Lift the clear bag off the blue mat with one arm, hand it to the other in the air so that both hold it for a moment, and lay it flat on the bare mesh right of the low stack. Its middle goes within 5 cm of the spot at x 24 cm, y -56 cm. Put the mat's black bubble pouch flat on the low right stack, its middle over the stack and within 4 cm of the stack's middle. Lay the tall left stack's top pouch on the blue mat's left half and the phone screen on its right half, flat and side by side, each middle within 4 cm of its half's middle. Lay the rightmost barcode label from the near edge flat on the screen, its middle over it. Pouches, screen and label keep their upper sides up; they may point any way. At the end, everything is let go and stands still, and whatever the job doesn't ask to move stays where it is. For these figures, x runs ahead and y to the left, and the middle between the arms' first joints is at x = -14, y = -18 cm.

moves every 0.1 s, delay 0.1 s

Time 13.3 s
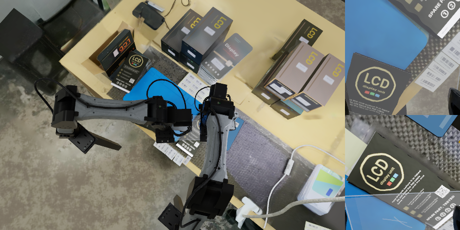C576 R533710288500600499501499400098 L494710287511599500501500400090

L500492502
L500492501
L500493501
L501493501
L501494501
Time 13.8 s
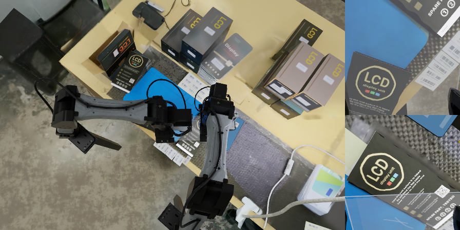C576 R533710288500600499501499400098 L494709287511599500500500400090

L501494501
L501494501
L502494501
L502495501
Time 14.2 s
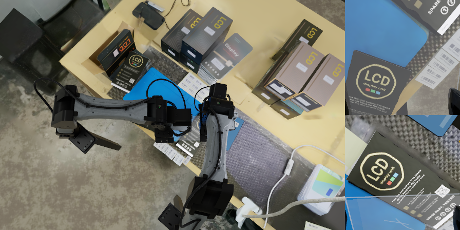C576 R532710288500600499501499400098 L494709287510599500500500400090

L503496501
L503498501
L503500500
L503502500
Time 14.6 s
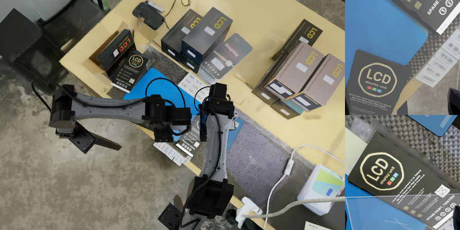C576 R533710288500600499501499400098 L494707287512599500500500400089

L503502500
L502502500
L502502500
L502502500
L502502500
L501502500
L501502500
L501506500
L501510500
L500514500
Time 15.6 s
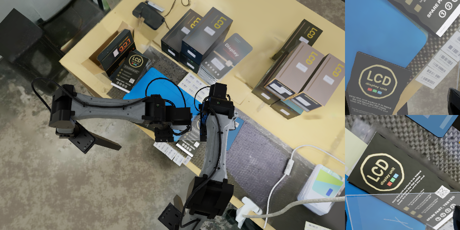C576 R533710288500600499501499400098 L495707287514599500500500400089

L497518500
L494516500499499503490
L491513500499499505490
L488511500500499506490
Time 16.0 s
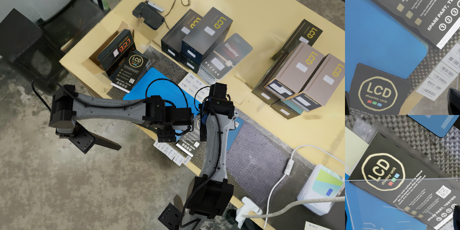C576 R533710288500600499501499400098 L498709287518598500500500400089

L487511500500500507490
L487511499500500506490
L487511499500500506490
L487510499500500506490
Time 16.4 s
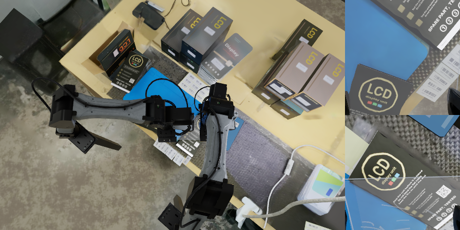C576 R533710288500600499501499400098 L497710287518598500501500400089

L489507500500500506490
L491504500500500505490
L493504499500500504490
L496503500
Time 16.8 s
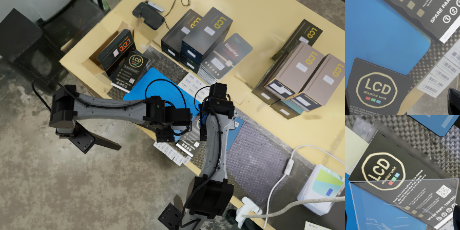C576 R533710288500600499501499400098 L495711287514599500501500400089

L498503500
L499502500
L500502500
L501502499
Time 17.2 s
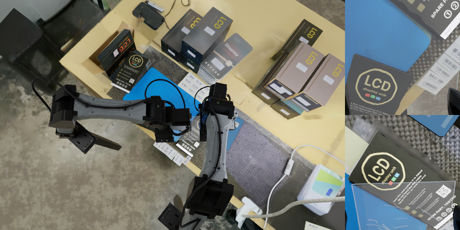C576 R532710288500600499501499400098 L494711287513599500501500400089

L501502500
L501502500
L501502500
L501502500
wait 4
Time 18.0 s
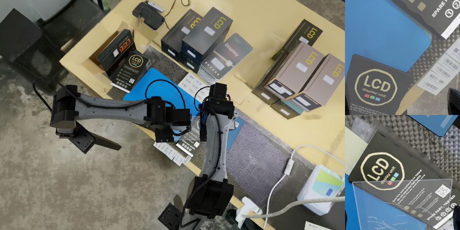C576 R532710288500600499501499400098 L494712287512599500501500400089

hold
L501497501
L501494502
L501490502
L502486502
L501484502
L500483502
L499483502
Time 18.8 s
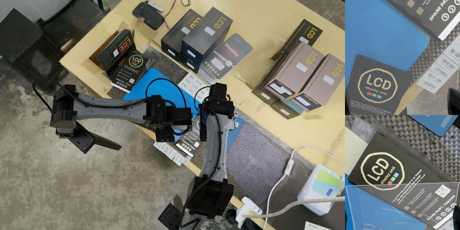C576 R532710288500600499501499400098 L495708287513599500501500400089

L498483502
L498486502
L501489502
L502491502
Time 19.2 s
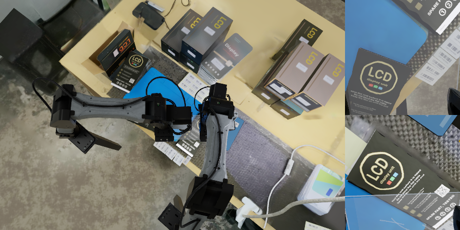C576 R532710288499600499501499400098 L494705287511599500501500400089

L503492502
L504492502
L504492502
L504493502500500497490
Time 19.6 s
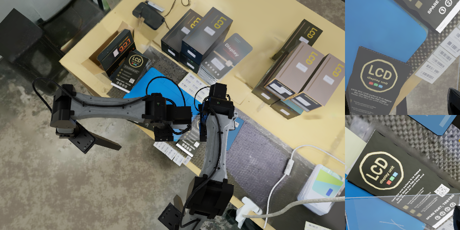C576 R532710288499600499501499400098 L493705287510599500501500400089

L504494501500500497490
L503495501
L501497499
L499498499
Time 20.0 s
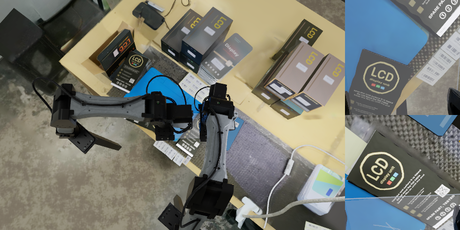C576 R532710288500600499501499400098 L495704288512599500502500400089

L499498499
L499498499
L499498499
L499498499
L499499499
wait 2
L498501499
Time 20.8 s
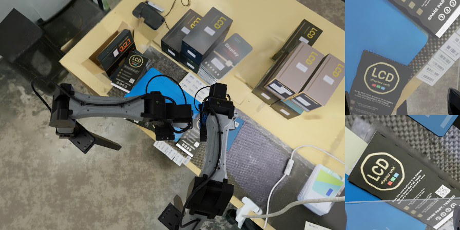C576 R533710288500600499501499400098 L495703288513599500501500400089

L498502499
L498502499
L498502499
hold
hold
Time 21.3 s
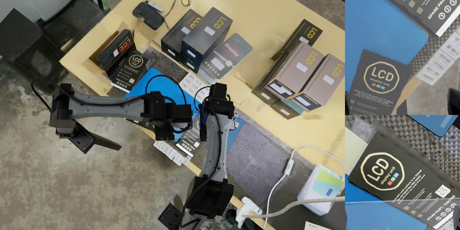C576 R533710288500600499501499400098 L495703288513599500501500400089

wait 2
R500500500500500500493
R500500500500500500493
R500500500500500500487
R500500500500500500490
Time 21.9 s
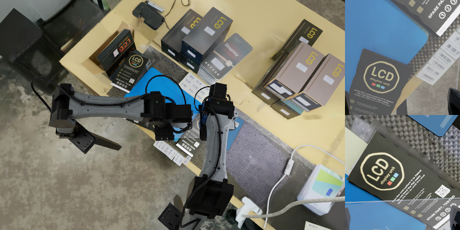C576 R533710288500600499501499400092 L494703288513599500501500400090

R500500500500500500492
R500500500500500500492
R500500500500500500493
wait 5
L500500500500500500514
L500500500500500500509
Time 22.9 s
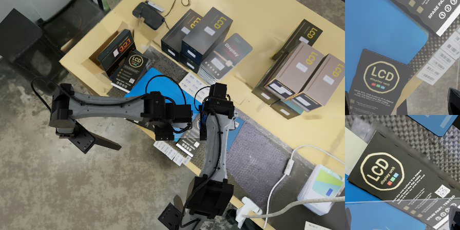C576 R533710288500600499501499400090 L494703288513599500501500400090

L497487502500500500507
L493473505
R508506497500499500490 L479479514498510492500
R516512494500497500490 L467489522497521485500
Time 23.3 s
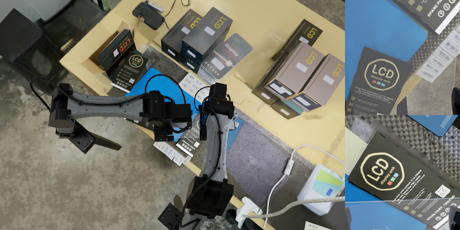C576 R533710288500600499501499400090 L493700288515599499499499400097

R538512485500490500490 L454509531496529480500
R559508479501484500490 L460521533496535475500
R574502476502479500490 L476536526497531477500
R576499475503476500490 L487544521498526480500
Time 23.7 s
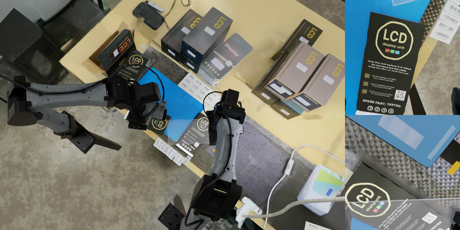C576 R549715281499600497508497400090 L471706300527596489477495403097

R573499475502472500490 L499539513499520484500
R571500477502470500490 L504531509500515487500
R572502479502470500490 L511513506500510489500
R571506476500470500490 L513503503500507491500
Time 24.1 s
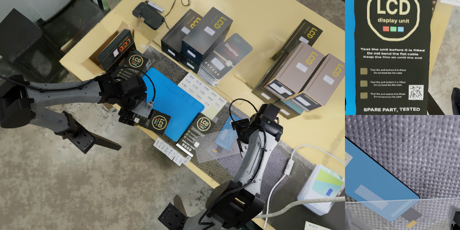C576 R574714273500600500528500404090 L466718303534593484463497407097

R569510473498469501490 L512499502500504494500
R568512473498468502490 L508501501499502496500
R549526480498474502490 L505502500
R530540486498481503490 L503503500
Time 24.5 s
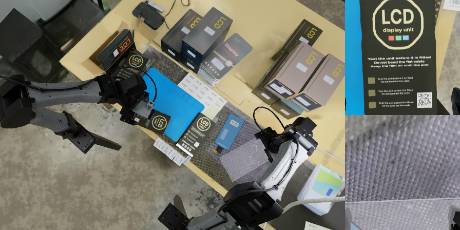C576 R599717264502600501549500413090 L469717304538591484460500408097

R508540493498487503490 L502503500
R500536504500491502490 L501503500
R499523506501494501490 L500504499
R500514508502496500490 L499504499
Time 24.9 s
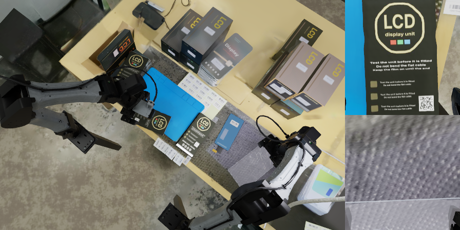C576 R601727260499600498556498417090 L470717304539590482459500409097

R500509507502497501490 L499503500
R498508505501498501490 L499502500
R497508504
R497508504
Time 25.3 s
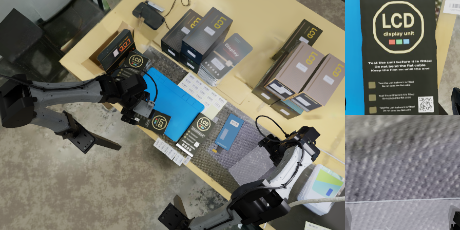C576 R602727261501600499557499418090 L470718304539590482459499409097

R496507503
R496506503
R497504502
R499502501
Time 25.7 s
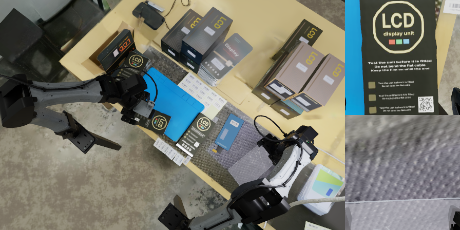C576 R601729262500600498558499419090 L470718304539590482459499409097

hold
hold
hold
hold
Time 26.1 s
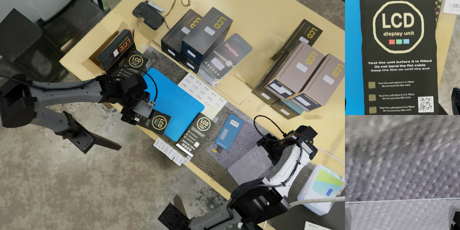C576 R601729262500600499558499419090 L470718304539590482459499409097

L502509498
L504518497
L504525497
L505525498
L507518500
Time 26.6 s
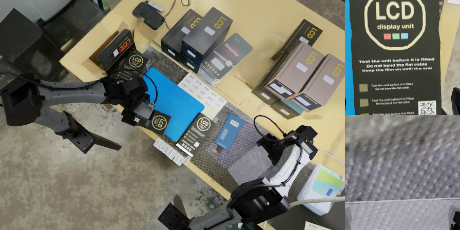C576 R601729262500600499558499419090 L468726303536591481460497409097

L508513501502500497500
L508506501502500497500
L507502500
L506500500
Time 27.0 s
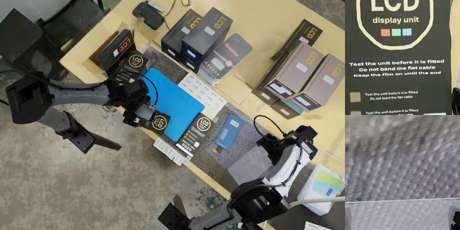C576 R601729262500600499558499419090 L469729303537591481460498408097

L505500499
L503500499
L502500498
L502500499
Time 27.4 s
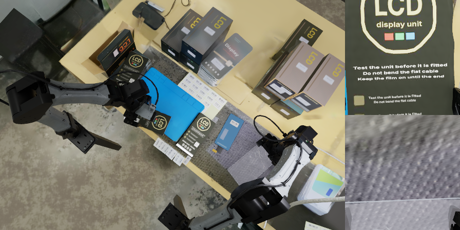C576 R601729262500600499558499419090 L470729303538591482460499409097

hold
hold
hold
hold
